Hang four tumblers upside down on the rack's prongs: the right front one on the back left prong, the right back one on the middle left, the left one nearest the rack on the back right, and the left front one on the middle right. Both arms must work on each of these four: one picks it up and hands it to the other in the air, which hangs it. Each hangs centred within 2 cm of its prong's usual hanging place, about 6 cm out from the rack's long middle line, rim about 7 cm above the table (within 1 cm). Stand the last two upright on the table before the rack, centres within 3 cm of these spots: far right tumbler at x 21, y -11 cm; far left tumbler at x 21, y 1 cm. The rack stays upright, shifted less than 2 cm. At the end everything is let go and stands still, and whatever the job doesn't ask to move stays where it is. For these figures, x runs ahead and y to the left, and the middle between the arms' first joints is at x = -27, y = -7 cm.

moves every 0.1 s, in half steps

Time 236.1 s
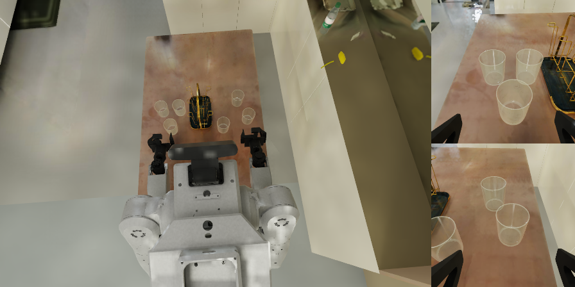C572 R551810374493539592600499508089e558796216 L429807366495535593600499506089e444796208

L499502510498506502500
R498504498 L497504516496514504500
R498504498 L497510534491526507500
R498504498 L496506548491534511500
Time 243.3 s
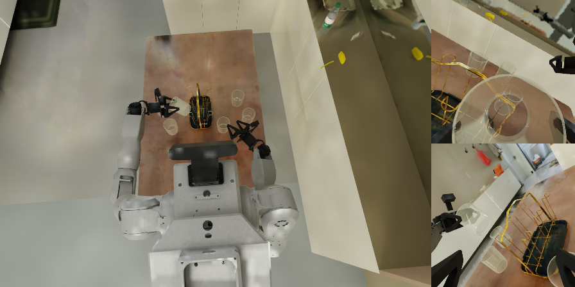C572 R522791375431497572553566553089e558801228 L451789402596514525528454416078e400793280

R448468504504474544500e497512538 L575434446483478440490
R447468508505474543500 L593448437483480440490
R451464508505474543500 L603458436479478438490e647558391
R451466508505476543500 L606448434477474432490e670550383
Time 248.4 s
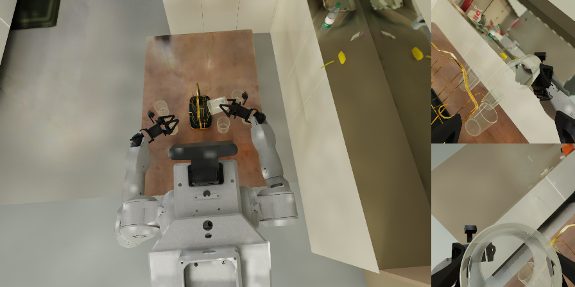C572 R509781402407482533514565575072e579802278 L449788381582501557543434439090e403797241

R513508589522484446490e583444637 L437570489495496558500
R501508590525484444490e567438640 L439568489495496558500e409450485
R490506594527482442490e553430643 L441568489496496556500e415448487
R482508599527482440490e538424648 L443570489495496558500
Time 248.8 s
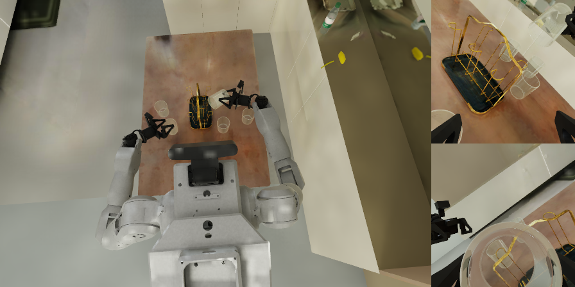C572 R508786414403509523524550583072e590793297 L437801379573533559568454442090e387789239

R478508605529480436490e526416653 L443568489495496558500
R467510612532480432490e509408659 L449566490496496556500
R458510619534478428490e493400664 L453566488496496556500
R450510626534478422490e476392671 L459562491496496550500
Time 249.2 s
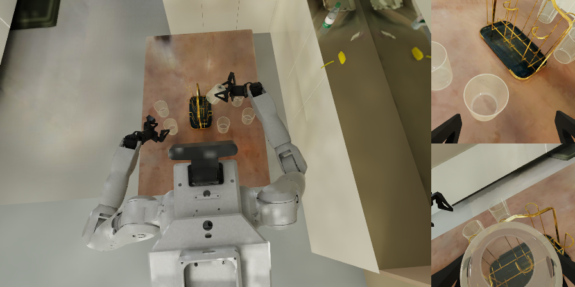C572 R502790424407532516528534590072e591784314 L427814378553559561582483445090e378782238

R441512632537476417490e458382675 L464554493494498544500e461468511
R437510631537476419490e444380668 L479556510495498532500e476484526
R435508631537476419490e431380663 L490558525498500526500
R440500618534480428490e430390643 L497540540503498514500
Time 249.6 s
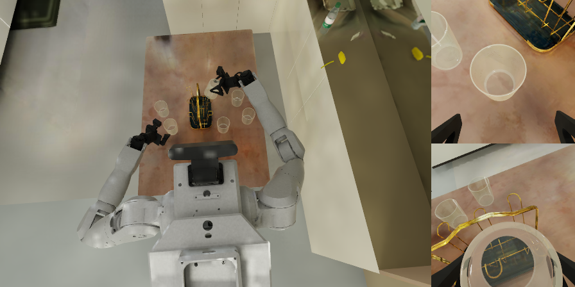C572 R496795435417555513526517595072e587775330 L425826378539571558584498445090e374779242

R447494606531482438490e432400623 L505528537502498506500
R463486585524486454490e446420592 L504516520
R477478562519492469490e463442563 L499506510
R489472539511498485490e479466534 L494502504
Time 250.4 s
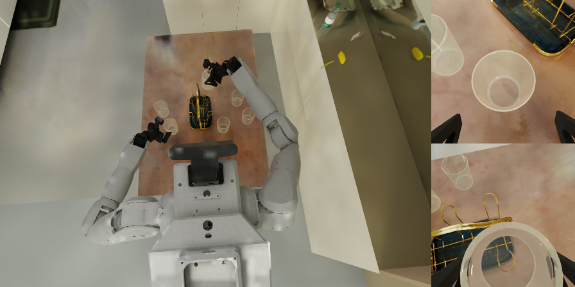C572 R489794446431571515521500598072e578764343 L426829382538572558584499446090e376782245

hold
R502492504
R500492504
R500494504
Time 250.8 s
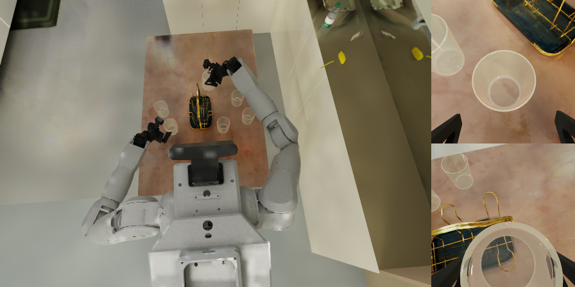C572 R489794446432571515522500598072e578764343 L426829382538572559584499446090e376782245

R500496502
hold
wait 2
R498506500 L502502504
R496514502500498498490 L503504508
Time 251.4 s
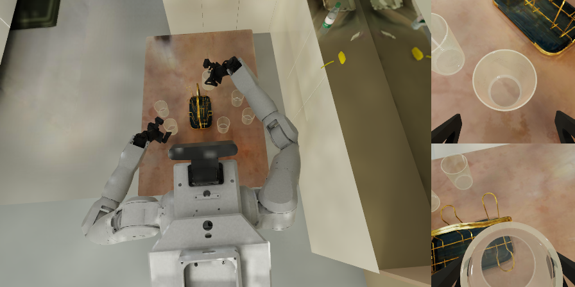C572 R489794446431571515522500598072e578764343 L426829382538572558584500446090e377782246

R496530502 L505508514
R496540502498500496490 L508508521
R494552498 L514514525
R490564495 L516518527
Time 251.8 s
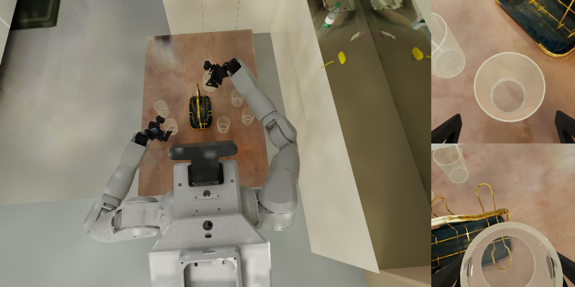C572 R490800447433573515522499598072e576765343 L427832385537572558584500446090e378783249

R490574495 L518524530
R494580494 L520528530e512510531
R496578494 L520526530e512508531
R494572496 L516520529
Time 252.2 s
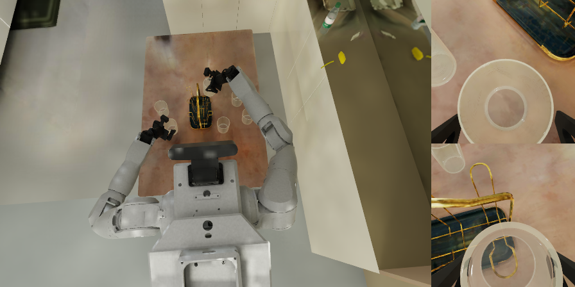C572 R489814447433573515522500598072e573768341 L430839390537573558584500446090e381786254

R494558498 L512514527
R492548495 L514512523
R494536496 L513512515
R496528498 L511510509
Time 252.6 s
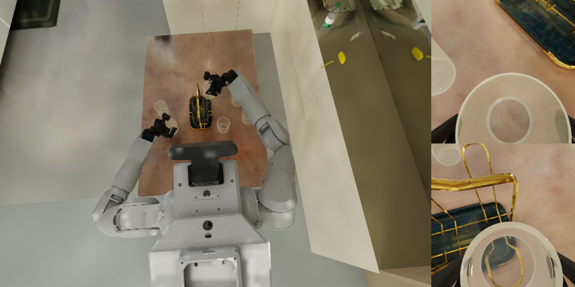C572 R489822447433573515522500598072e570769341 L432841393537572558584500446090e383787257

R498518498500500500519 L506502506502500498474
R496508498500500500519 L504498504502500498474
R496506496500500500516 L502500500500500500486
R498508496 L502500500500500500489
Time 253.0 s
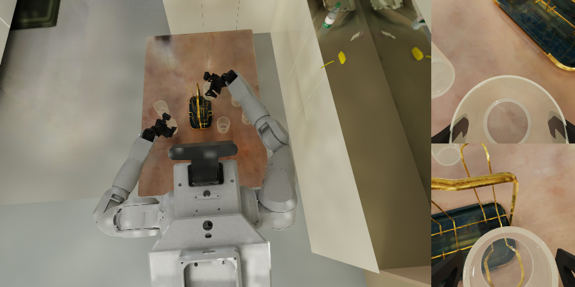C572 R488822447433572515522500598089e569770341 L432842394538572559584500446076e384788258

R500510496 L502500500500500498489
R500510496 L502500500500500500489
R500508496
R510492495 L502484500
R525480494 L500470500
R543454489 L502446498500500496490
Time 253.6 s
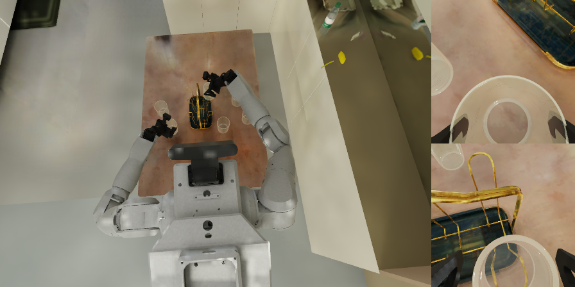C572 R487819446432572515520499598089e572770340 L433840393537573558585499447076e383787257

R569442487 L502418502505500492490
R572446480497504508500 L498400500505500482490e469478491
R557456468493506515500 L500398494506502472490e469478485
R529478442486508527500 L509404487507502460490
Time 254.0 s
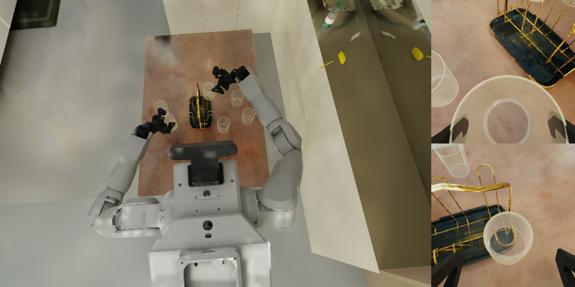C572 R500805443426566517525503597089e584771335 L433821394547564560584488447076e380785256

R514490425483510535500e532558424 L517408487508500454490
R501496416481510539500e521566413 L538420481506502450490
R499508434484508527500 L537458483503504468490
R501500434486508529500 L539454485505504468490
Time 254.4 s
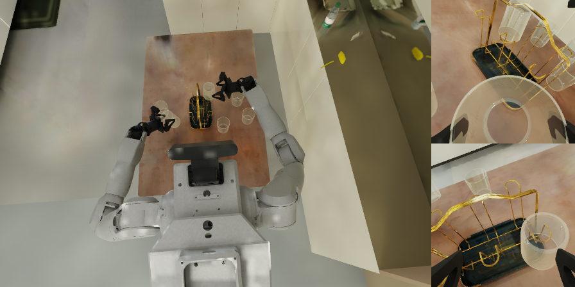C572 R499803430414549515528519594089e588780322 L438809391563548561578467446076e382787251

R504496452490506523500 L521466494504500478490e505502490
R504482448490508529500 L531446494507500468490
R505492458490506521500 L524460498506502478490
R504488446488508529500 L535448493507502466490
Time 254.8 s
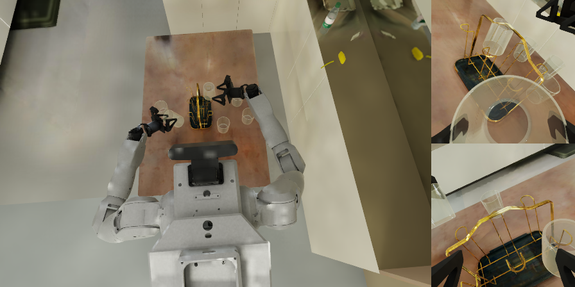C572 R500797423407533518528529591089e589786312 L442803389570535562571456445076e385789248

R500500452488506521500 L526464496504500476490
R503496442486508529500 L545452492507502466490
R498498452488504521500 L533468493504502478490
R496486444488506529500 L541452493507500466490
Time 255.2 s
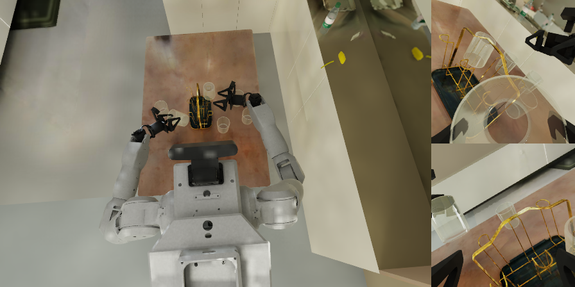C572 R501795414404518520526541587089e589792300 L449797388575521563562445444076e392792247

R500494454490506523500 L528464496506500476490
R502484448487510531500 L545452494507502464490
R498496454488506523500 L535468493504502476490
R497494442486506529500 L545456492507500466490
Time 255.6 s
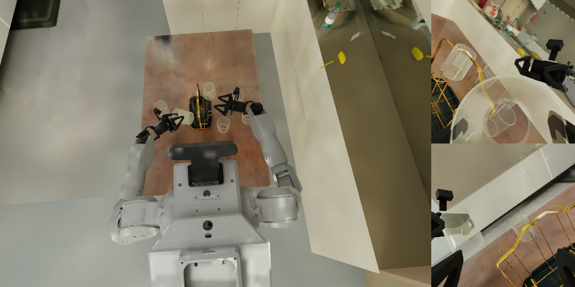C572 R502792406403502525522552582089e586798288 L456791387577506563551436443076e399796245

R498492454490506521500 L533468495506500476490
R502480448490510529500e460528423 L547456492507502466490
R499490458490506523500 L535468495504502476490
R496484444487508533500 L547456492507502464490
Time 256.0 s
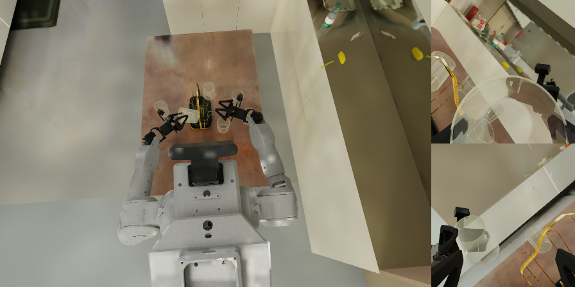C572 R503788398406486531517561578089e580802276 L463786386577491563539429442076e408800244

R494494453490504523500 L533468493504502476490
R500484444487508531500 L547460492507500466490
R501490460490506523500 L535472495504500476490
R504480448487510531500 L547460492507500466490
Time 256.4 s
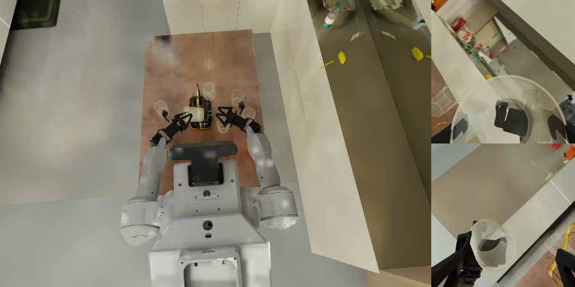C572 R504785389411472537508568572089e573804263 L471781385574476563527424440076e418803243

R499490460490506521500 L533470495504502476490
R500482450490508527500 L537468493504502472490
R501480442487508533500 L545466492507502468490
R504482450487508531500 L539466493506500470490
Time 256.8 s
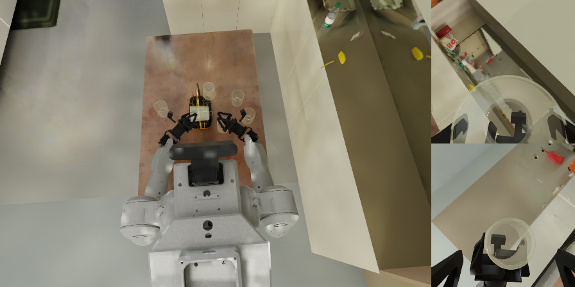C572 R505780380420458544498574567089e566805250 L478777385569462562513422438076e427805243

R499494460490506521500 L533472495504500476490e558508497
R498500480495504510500 L516482495503500488490e534504499
R500500494 L500488498502500494490
L496490498
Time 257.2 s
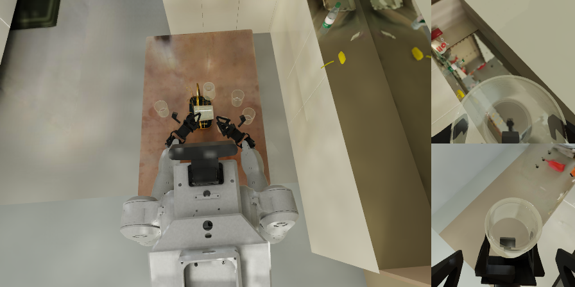C572 R503781376425454547494577564089e560805243 L483775384566457562507422438076e434806243

L494492498
L498490498
L498490498
L498492498
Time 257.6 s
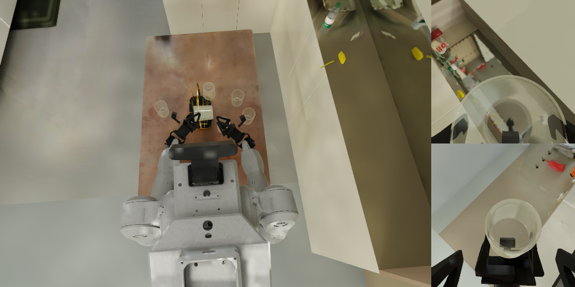C572 R504781376425454547494577564089e560805243 L482775384566456561506422438076e434806243

L498492498
L500494500
L500496500
hold
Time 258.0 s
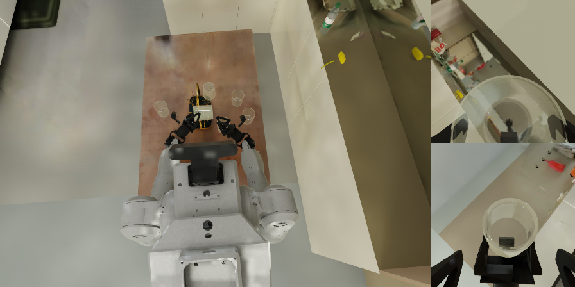C572 R504781376425454547494577564089e560805243 L482774384566456561506422437076e434806243

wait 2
R483492511
R468484520
R453472530
R443466532
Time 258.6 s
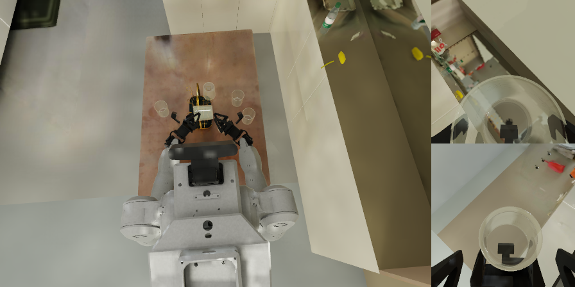C572 R499777380425454547495576564089e558805247 L482774384566456561506422437076e434806243

R445470530
R454474526
R475488516500500498468
R490496505500500498468
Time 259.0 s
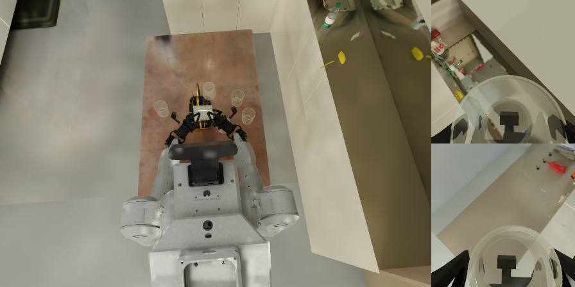C572 R492772385425454548495576565073e552806252 L482773384566455561506423437076e434806243

R496502500500500500480
R496500498500498500488 L502504502
R496500498500498500488 L500504502
R498500498500498500488 L500504502
R498500498 L502504502500500502515
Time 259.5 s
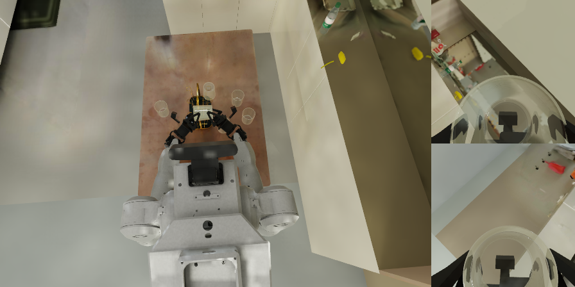C572 R492773385425455548495576565070e552806253 L482773384566455561506423437077e434806243

R498500498 L500504502500500502515
L500502502500500500512
R502494500 L500504500
R502494500 L500504498
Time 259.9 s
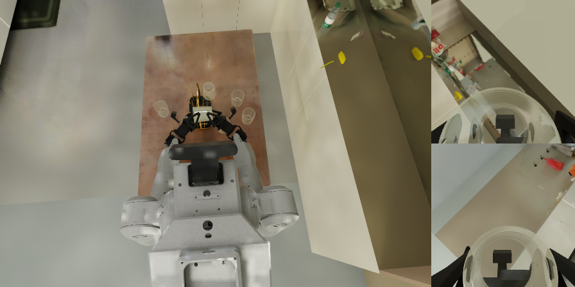C572 R491775384424456548495577563070e552806252 L482773384566455560506423437089e434806243

R502494500
R500494500
R500496500 L484500499
L468500497
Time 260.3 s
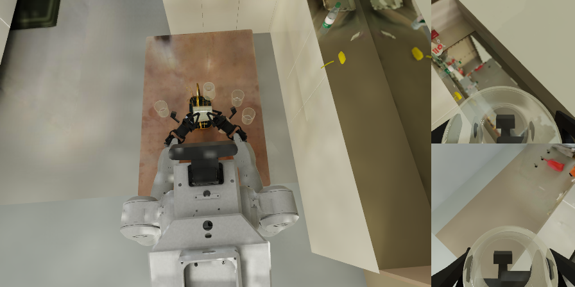C572 R491774384424456548495577564070e553806252 L481772384565454560505423436089e433805243

R516498501 L434502495500500502500
R532498503 L414506493
R555504512503498492490e553500516 L404524502496498520500
R574512522505498482490e578498530 L407542511493498534500
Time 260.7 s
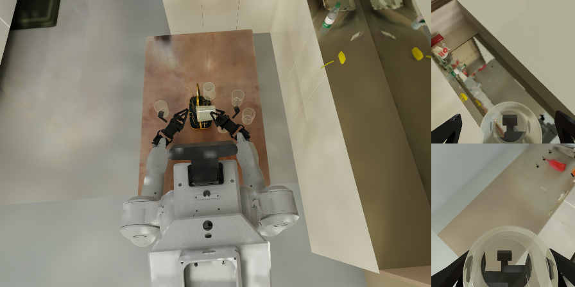C572 R497774385423456546495576565070e558806254 L464774384568459561511424436089e422804243

R571518536511492467490 L408556519492500548500
R563518545515490459490 L404562526494500556500
R544520552518488451490 L407564531493500560500
R536520555520488447490 L407560535493500560500
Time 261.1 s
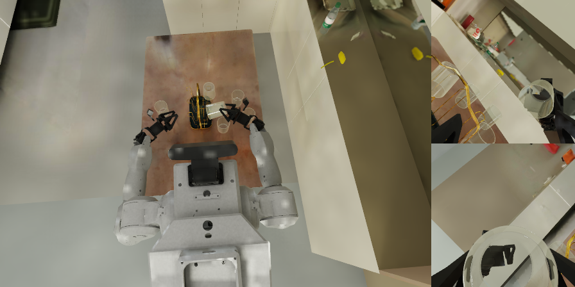C572 R508778393410475537511568572070e577803267 L447787388577489562538430440089e402798246

R520522554518486445490 L411560535493500560500e411460533
R514520555518486447490 L415560535493498558500e421460534
R504518556520486447490 L421558536494498556500
R497516558520488447490 L427558532494500556500
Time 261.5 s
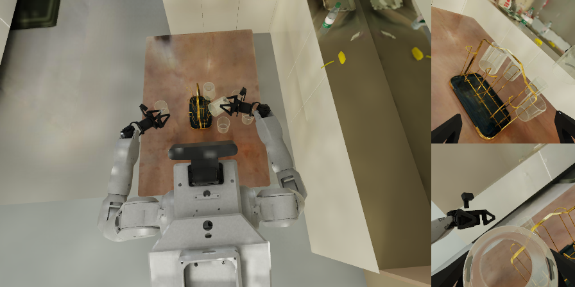C572 R509784403404506526525551582070e593795286 L432800395575522563563448443089e387790252

R486516555520488447490 L423558534493500558500
R482512555520488447490 L421554536493498558500
R475512558522488448490 L425554536493498558500
R471512560522488448490e518440604 L427552536496498556500
